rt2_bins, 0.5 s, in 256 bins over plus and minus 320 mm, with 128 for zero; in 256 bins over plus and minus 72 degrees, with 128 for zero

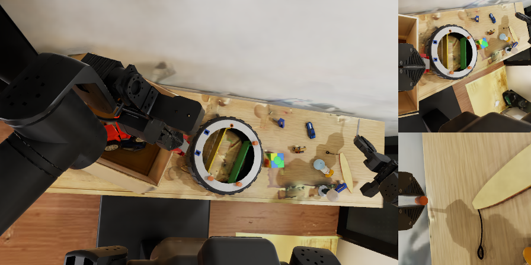R 411 -727 83, 66 -13 -74, 18 98 -1, 14. L 314 113 419, -20 -54 -82, -94 34 0, 0. Camera 277 230 1019, 9 -27 -96, 8 -96 28

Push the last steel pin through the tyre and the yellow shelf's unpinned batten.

0 124 134 137 131 131 125 255 128 128 128 128 128 128 255
